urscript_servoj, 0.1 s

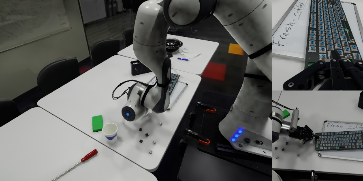R joints 19 49 -7 -125 -73 121 -13, 430 -106 58, 3 -89 -46, -100 -7 5, 2. Camera 154 567 689, 41 -68 -60, -87 -50 -2
servoj([0.3376, 0.8590, -0.1299, -2.1765, -1.2759, 2.1124, -0.2341])
rq_move(249)

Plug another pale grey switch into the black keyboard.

servoj([0.3375, 0.8255, -0.1286, -2.2023, -1.2650, 2.1096, -0.2514])
rq_move(254)
